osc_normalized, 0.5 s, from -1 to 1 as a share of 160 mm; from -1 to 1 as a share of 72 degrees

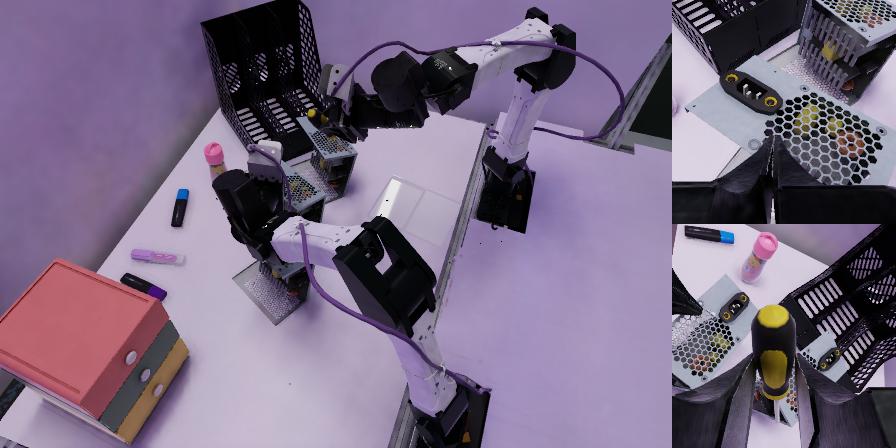R 355 -65 314, 95 1 -30, 15 -89 44, 26. L 441 -8 168, 18 -96 -20, -98 -18 -2, 0. Camera 84 595 942, 21 -57 -80, -94 -35 0

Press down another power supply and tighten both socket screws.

[-0.277, 0.111, -0.295, -0.300, 0.156, 0.273, 1.00, 0.000, 0.000, 0.000, 0.000, 0.000, 0.000, 1.00]
